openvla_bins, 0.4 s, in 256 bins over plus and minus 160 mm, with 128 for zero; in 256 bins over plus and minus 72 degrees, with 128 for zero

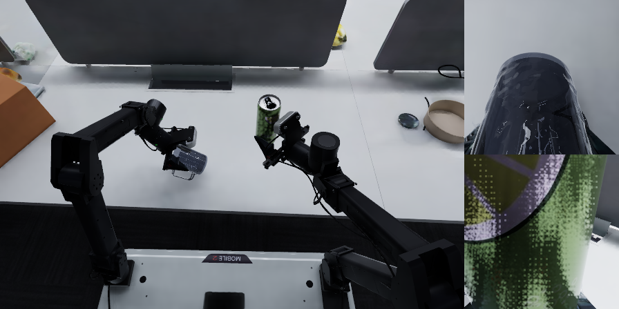R 93 -59 751, -68 -50 53, 72 -58 38, 58. L -151 16 901, 58 53 62, -1 77 -64, 74. Camera 833, -3 -55 -83

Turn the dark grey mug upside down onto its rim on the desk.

128 128 128 128 128 128 134 128 132 136 123 146 104 180
